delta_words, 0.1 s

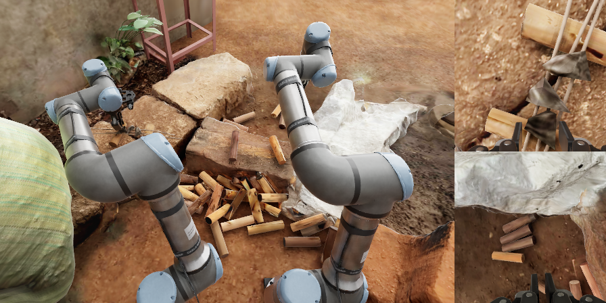R 339 752 857, 13 96 25, -53 28 -80, 11. L -439 898 751, 1 100 -1, 22 -1 -97, 41. Camera 1100, 2 82 57, 100 -3 0

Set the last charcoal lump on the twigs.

R right 0 tipaway 0 close 1 L up 23 tipaway 0 open 41
